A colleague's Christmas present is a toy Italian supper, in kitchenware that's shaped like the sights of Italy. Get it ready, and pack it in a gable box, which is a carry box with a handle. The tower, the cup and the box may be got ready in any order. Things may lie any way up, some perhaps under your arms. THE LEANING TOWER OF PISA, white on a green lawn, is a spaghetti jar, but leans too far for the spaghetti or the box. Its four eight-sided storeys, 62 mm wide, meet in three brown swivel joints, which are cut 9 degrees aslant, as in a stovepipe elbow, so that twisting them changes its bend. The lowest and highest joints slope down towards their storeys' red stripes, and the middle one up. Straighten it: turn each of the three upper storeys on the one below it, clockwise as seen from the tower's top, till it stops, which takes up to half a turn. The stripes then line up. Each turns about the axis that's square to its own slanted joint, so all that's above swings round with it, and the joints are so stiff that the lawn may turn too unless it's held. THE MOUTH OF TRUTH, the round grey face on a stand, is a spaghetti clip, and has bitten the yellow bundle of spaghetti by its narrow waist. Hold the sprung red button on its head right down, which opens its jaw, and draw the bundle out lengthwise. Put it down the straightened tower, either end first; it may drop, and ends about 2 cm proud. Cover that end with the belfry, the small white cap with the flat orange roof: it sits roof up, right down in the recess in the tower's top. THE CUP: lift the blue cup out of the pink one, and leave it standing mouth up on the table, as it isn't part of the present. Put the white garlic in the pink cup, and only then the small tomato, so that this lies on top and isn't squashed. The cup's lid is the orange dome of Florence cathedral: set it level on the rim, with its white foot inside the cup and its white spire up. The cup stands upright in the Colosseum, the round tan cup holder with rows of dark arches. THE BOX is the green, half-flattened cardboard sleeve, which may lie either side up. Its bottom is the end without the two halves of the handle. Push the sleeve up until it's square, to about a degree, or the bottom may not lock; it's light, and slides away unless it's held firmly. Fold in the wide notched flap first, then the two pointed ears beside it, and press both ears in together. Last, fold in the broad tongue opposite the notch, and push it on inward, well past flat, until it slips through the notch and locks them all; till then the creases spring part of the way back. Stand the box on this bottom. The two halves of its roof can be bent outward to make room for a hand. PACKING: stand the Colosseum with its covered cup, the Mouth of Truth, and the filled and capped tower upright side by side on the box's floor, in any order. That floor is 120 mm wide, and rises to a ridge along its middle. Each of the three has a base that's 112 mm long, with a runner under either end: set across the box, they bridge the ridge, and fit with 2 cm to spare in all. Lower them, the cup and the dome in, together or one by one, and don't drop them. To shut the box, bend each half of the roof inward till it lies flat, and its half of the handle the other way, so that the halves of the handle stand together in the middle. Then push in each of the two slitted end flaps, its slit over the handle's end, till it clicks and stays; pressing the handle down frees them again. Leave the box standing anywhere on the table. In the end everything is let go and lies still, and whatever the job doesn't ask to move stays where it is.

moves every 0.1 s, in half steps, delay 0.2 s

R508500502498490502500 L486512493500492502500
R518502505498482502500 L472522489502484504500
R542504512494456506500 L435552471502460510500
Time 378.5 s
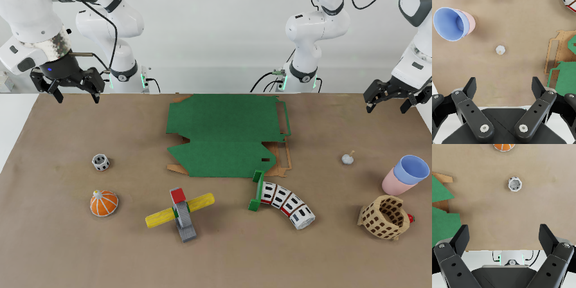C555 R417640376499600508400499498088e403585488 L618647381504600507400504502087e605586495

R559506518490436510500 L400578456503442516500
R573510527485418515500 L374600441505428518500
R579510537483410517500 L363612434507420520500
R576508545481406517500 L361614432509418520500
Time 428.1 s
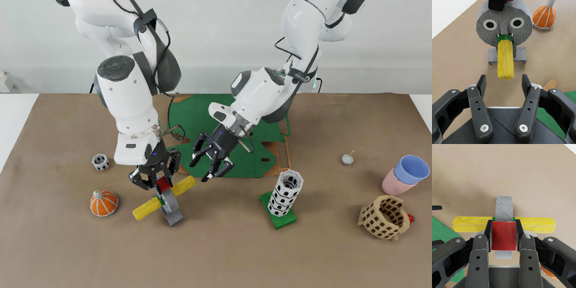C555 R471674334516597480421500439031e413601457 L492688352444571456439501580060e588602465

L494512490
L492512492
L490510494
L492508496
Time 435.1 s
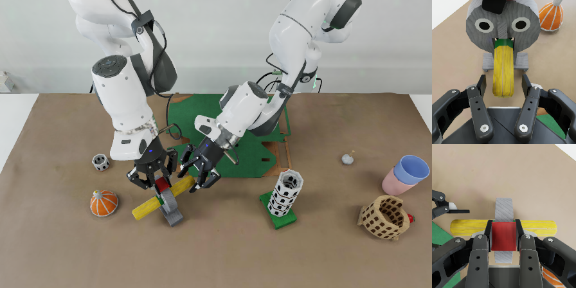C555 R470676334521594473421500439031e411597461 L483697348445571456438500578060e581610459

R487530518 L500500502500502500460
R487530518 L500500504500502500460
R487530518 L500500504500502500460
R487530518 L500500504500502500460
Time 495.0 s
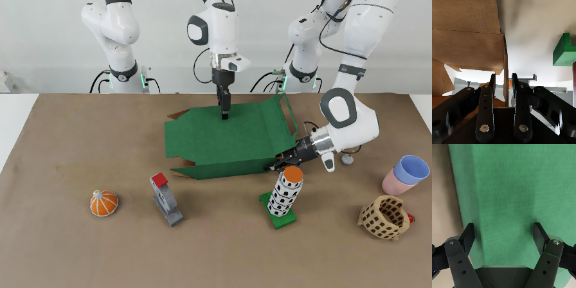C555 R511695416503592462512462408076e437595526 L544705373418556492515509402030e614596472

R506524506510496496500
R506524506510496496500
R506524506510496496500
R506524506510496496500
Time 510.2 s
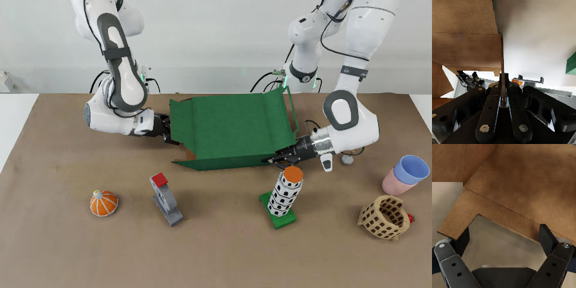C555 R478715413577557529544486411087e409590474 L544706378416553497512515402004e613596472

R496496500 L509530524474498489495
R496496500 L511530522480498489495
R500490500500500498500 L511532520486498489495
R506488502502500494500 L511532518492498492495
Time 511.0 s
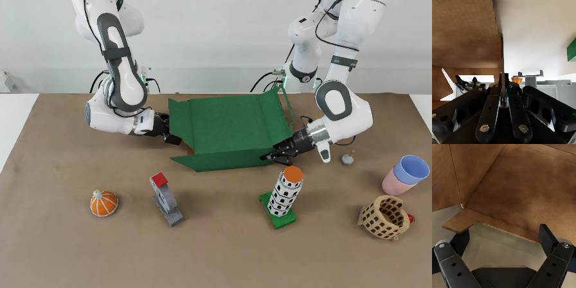C555 R480713413579555528542487410087e409590475 L543706380417554489513500401004e610593477

R560474506505496482500 L511532514496500492495
R566480505503494482500 L511532514496500492495
R568490505501494486500 L511532514496500492495
R570498503500494488500 L511532514496498492495
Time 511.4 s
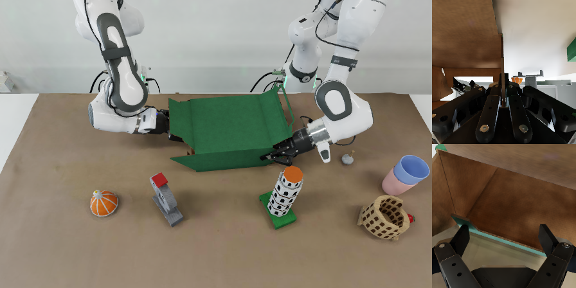C555 R486709415583548529539487409087e410590475 L543706380417554489513500401004e610593477

R558506500500494490500 L511532514496498492495
R548512496498494494500 L511532514496498492495
R532516489498496494500 L511532514496498492495
R525516487498496496500 L511532514496498492495
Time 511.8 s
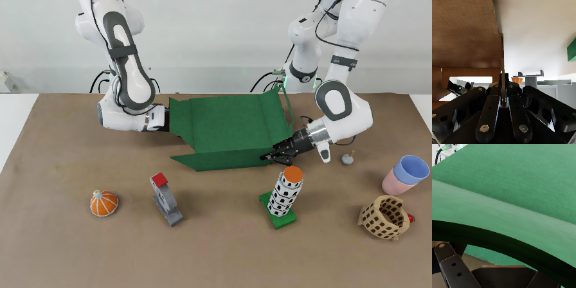C555 R493707417584545530540486409087e411590475 L543706380417554489513500401004e610593477

R507514482498496496500 L511532514496498492495
R495512482498496496500 L511532514496498492495
R461506476498496496500 L511532514496498492495
R429498473498496496500 L511532514496498492495
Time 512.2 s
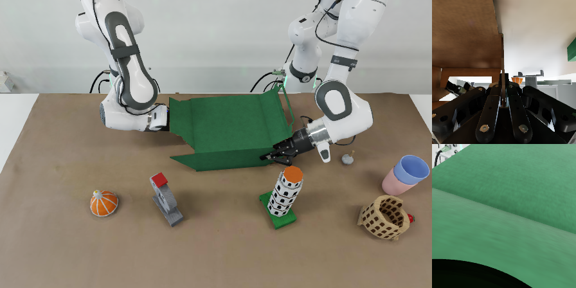C555 R493707417584545530540486409087e411590475 L543706380417554489513500401004e610593477

R397490472498494496500 L511532514496498492495
R377482475498492496500 L511532514496498492495
R371476475496494496500 L511532514496498492495
R373472475496494496500 L511532514496498492495
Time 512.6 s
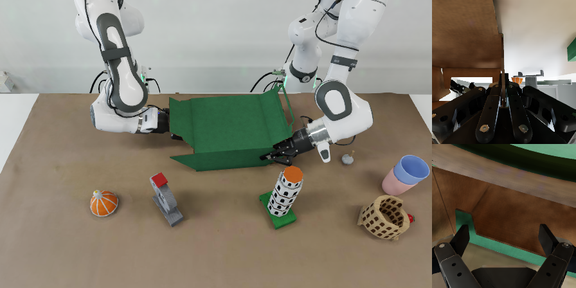C555 R482707413585545529538487408087e408590475 L543706380417554489513500401004e610593477

R406478448502502496500 L511532514496498492495
R437484421506508496500 L511532514496498492495
R468492397512514498500 L511532514496498492495
R489502379518516499500 L511532514496498492495
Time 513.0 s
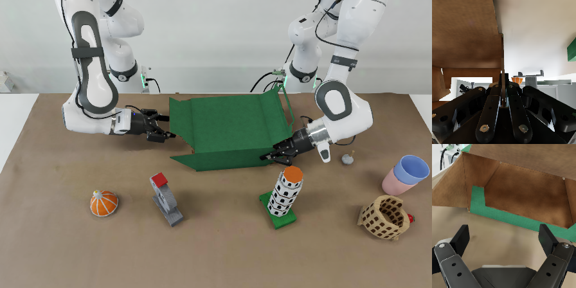C555 R467702406587543525533487407087e404589475 L543706380417554489513500401004e610593477

R499510368520520497500 L511532514496498492495
R504516358520522495500e486552399 L511532514496498492495
R513522374518520495500e490550408 L511532514496498492496
R524524393516518495500 L511532514496498492495
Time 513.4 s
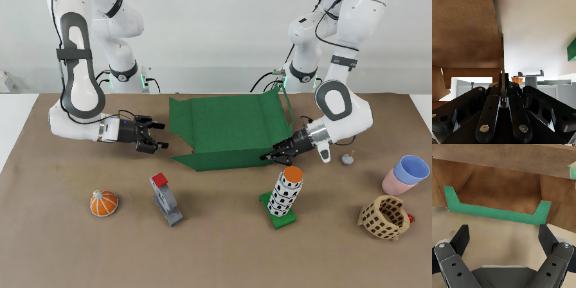C555 R466699391589542518522494403087e403592470 L543706380417554489513500401004e610593477

R531522429510510494500 L511532514496498492495
R532520457506504496500 L511532514496498492495
R521518473 L511532514496498492495
R513516478 L511532514496498492495
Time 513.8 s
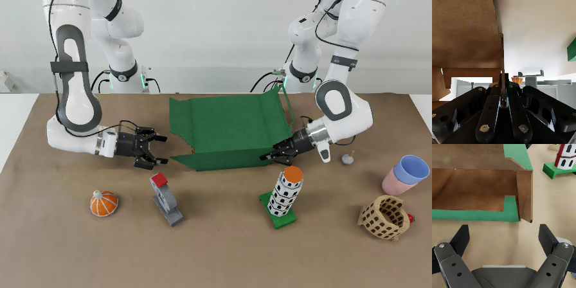C555 R469700380591540513514500401087e403595463 L543706380417554489513500401004e610593477

R505514480 L511532514496498492495
R503516480 L511532514496498492495
R503516480 L511532514496498492495
R503516480 L511532514496498492495
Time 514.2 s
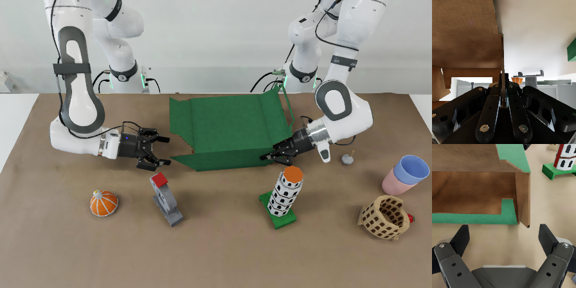C555 R470700380591540513514500401087e403596462 L543706380417554489513500401004e610593477

R503514482 L511532514496498492495
R503512486 L511532514496498492495
R500508492 L511532514496498492495
R498502496 L511532514496498492495
L511532514496498492495
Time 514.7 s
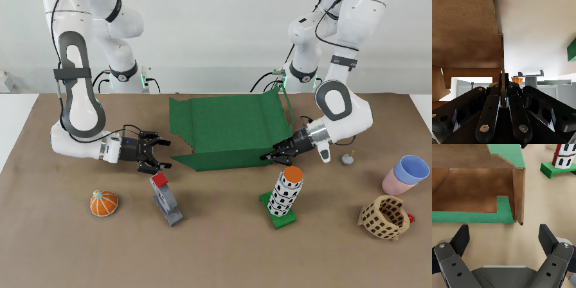C555 R471702377591539513514501401087e403597460 L543706380417554489513500401004e610593477

R498494504 L511532514496498492496
R498494508 L511532514496498492495
R500496508 L511532514496498492495
R498496508 L511532514496498492495
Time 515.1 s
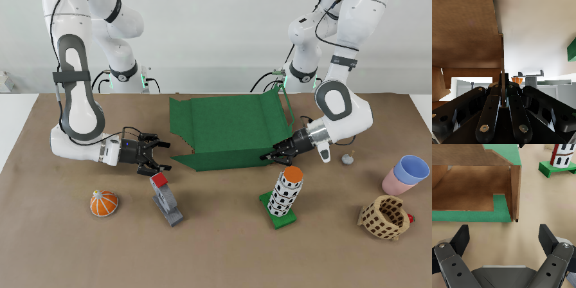C555 R471703377591539513514501401087e403598459 L543706380417554489513500401004e610593477

R506496510 L511532514496498492495
R514496511 L511532514496498492495
R533496513 L511532514496498492495
R551496516500502502500 L511532514496498492495
R552498512 L511532514496498492495
R546500510500506502500 L511532514496498492495
R525502515500506502500 L511532514496498492495
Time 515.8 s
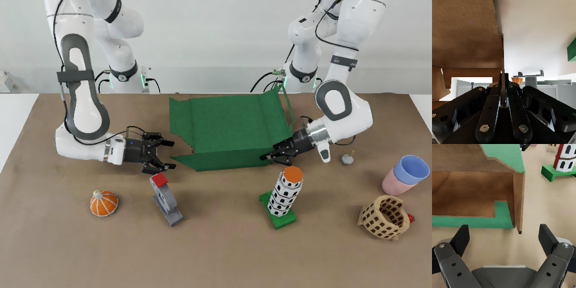C555 R476702378591538514515501401087e404598459 L543706380417554489513500401004e610593477

R507502520500506502500 L511532514496498492495
R492504538500506504500 L511532514496498492495
R486502551500506504500 L511532514496498492495
R489498566498506504500 L511532514496498492495
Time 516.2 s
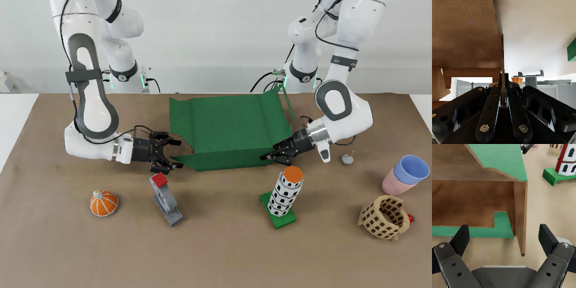C555 R480702379592538514515501401087e405597460 L543706380417554489513500401004e610593477

R493496574496506502500 L511532514496498492495
R505496576494504502500 L511532514496498492496
R517498577494504504500 L511532514496498492495
R533500569494504504500 L511532514496498492495
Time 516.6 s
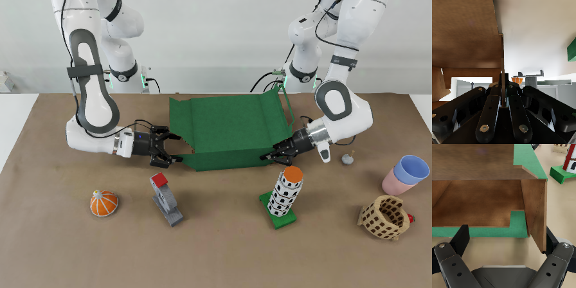C555 R479702387592537514514503401087e405595464 L543706380417554489513500401004e610593477

R543500564494502504500 L511532514496498492496
R550500554494502504500 L511532514496498492495
R552500544494502504500 L511532514496498492495
R545502534494500502500 L511532514496498492496
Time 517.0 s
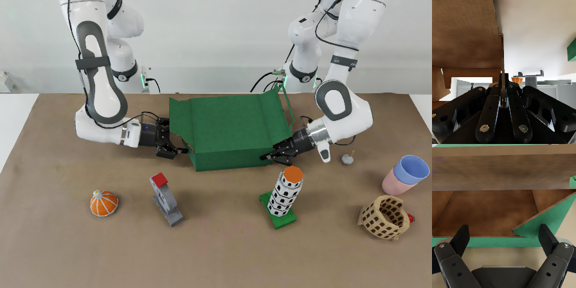C555 R485702394592538513513503401087e407592469 L543706380417554489513500401004e610593477

R535502527494500502500 L511532514496498492495
R509502518 L511532514496498492495
R485502513 L511532514496498492495
R450500508 L511532514496498492495
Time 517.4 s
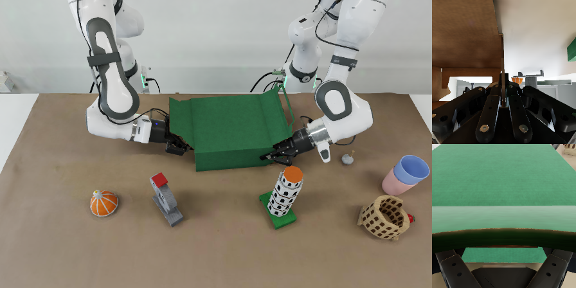C555 R490702397591538514513503401087e408592470 L543706380417554489513500401004e610593477

R416500505 L511532514496498492496
R387498522 L511532514496498492495
R370496541 L511532514496498492495
R379494579 L511532514496498492495
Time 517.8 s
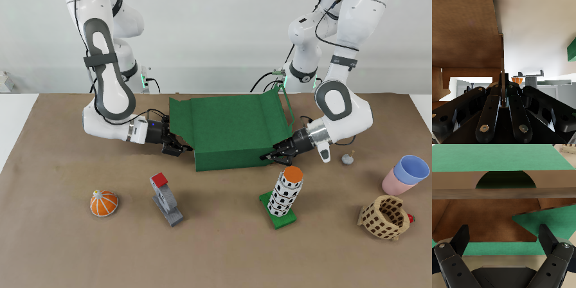C555 R483703395591539512512503401087e406591471 L543706380417554489513500401004e610593477

R394492608 L511532514496498492495
R409490630 L511532514496498492496
R416490643494498502500 L511532514496498492496
R453488634494498502500 L511532514496498492495
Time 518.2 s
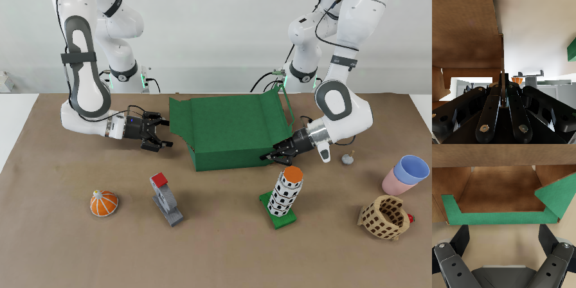C555 R467704404592538512512503401087e403589477 L543706380417554489513500401004e610593477

R487486624494498502500 L511532514496498492495
R526488597494498502500 L511532514496498492495
R551488572494498502500 L511532514496498492495
R566492547494500500500 L511532514496498492495
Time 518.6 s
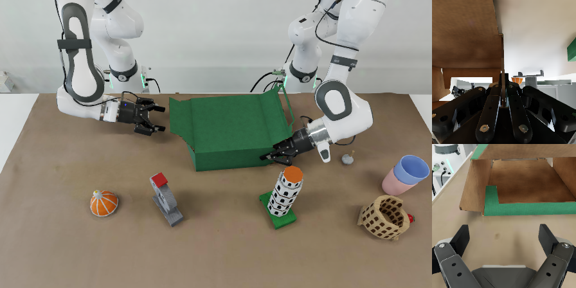C555 R462703420592538513512504401087e402585488 L543706380417554489513500401004e610593477

R569498531494500502500 L511532514496498492496
R555500520494500502500 L511532514496498492495
R539502516494502502500 L511532514496498492495
R520500511496504502500 L511532514496498492495
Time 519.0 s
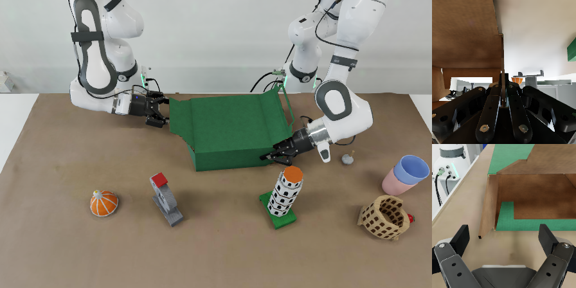C555 R472702425592538514514503401087e404584493 L543706380417554489513500401004e610593477

R506500506496504502500 L511532514496498492495
R500500506496504502500 L511532514496498492495
R500500506496504502500 L511532514496498492495
R500500506496504502500 L511532514496498492495
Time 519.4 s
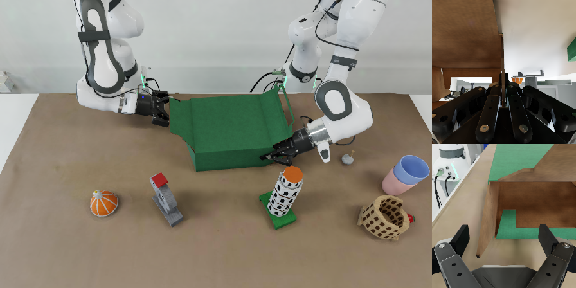C555 R475702426592538514514502401087e405584493 L543706380417554489513500401004e610593477

R500500506496504502500 L511532514496498492495
R500498508 L511532514496498492495
R500496508 L511532514496498492495
R498496506 L511532514496498492496
R498496502 L511532514496498492496
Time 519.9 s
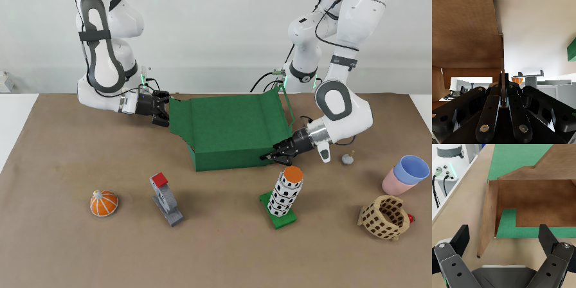C555 R475702426591539512512502401087e405584494 L543706380417554489513500401004e610593477

L511532514496498492495
L511532514496498492495
L511532514496498492496
L511532514496498492495
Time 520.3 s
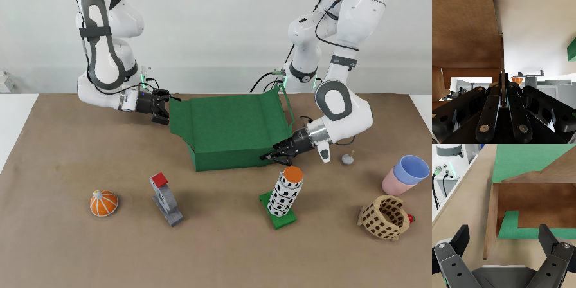C555 R475702427591539511512500401087e405584496 L543706380417554489513500401004e610593477

L511532514496498492495
L511532514496498492496
R500502494 L511532514496498492495
R498502488 L511532514496498492496
R497502472 L511532514496498492496
R494502456 L511532514496498492496
R498504440 L511532514496498492495
R501508430 L511532514496498492496
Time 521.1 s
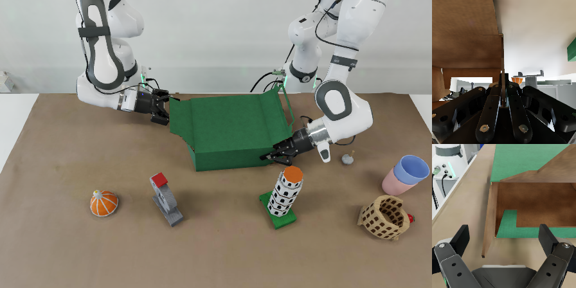C555 R474701425592539510511500401087e404584496 L543706380417554489513500401004e610593477

R511512428 L511532514496498492495
R519516429506494502500 L511532514496498492496
R531518435506494502500 L511532514496498492495
R540518440506494502500 L511532514496498492495
